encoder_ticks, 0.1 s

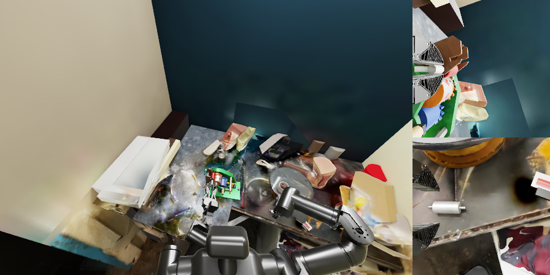R joints -156 -71 155 -134 90 -76 6, 330 -392 77, 20 -17 -96, -78 57 -26, 47. L joints 6 10 -38 -143 -21 45 15, 467 35 200, 99 -16 1, -15 -95 -29, 13. Camera -75 76 1192, 70 -1 -71, -2 -100 0
268,1236,3816,527,3076,1185,2121,47,2120,2157,1619,419,1814,2559,2224,13

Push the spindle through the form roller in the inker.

268,1236,3816,527,3076,1185,2121,46,2143,2136,1650,425,1912,2506,2260,0
